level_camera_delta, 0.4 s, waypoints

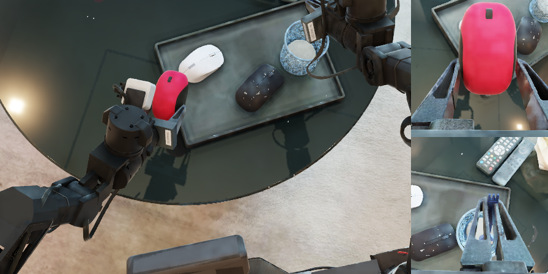R 195 872 451, -34 64 69, 89 -1 45, 6. L -73 905 265, 36 60 71, 93 -22 -28, 55. Camera 1081, 0 97 23, 100 0 0

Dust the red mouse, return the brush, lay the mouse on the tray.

R491533509500499501494 L537535508488474511459
